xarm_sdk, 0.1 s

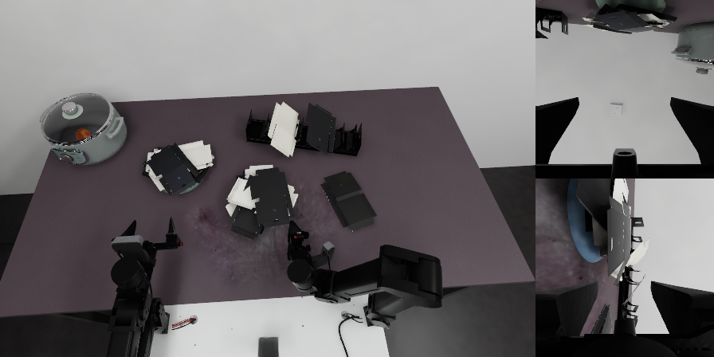R 237 -84 108, 96 17 -22, 22 2 97, 61. L 243 319 183, 99 0 -14, -1 100 -9, 106. Camera -97 -3 986, 51 -1 -86, -3 -100 -1
right.set_servo_cartesian([237.2, -83.8, 107.5, 103.0, -1.0, 99.6])
right.set_gripper_position(486)
left.set_servo_cartesian([242.7, 319.1, 183.1, -148.9, 80.3, -148.8])
left.set_gripper_position(850)

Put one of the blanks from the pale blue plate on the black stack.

right.set_servo_cartesian([237.8, -85.3, 105.7, 103.1, -0.3, 98.6])
right.set_gripper_position(481)
